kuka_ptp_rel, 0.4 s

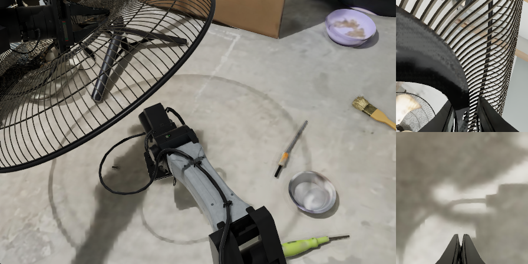R joints 45 133 118 -54 4 10, 388 68 82, 31 22 -93, 56 -83 -1, 5. L joints 2 100 115 -35 47 -101, 465 200 437, 66 -71 -23, 46 14 88, 20. Camera -26 -137 879, 55 17 -82, 29 -96 0

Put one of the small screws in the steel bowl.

R: PTP_REL {A1 -11.36, A2 -10.93, A3 -15.99, A4 4.57, A5 -2.58, A6 -6.30}
R: GRIP(1.0)
L: GRIP(0.0)
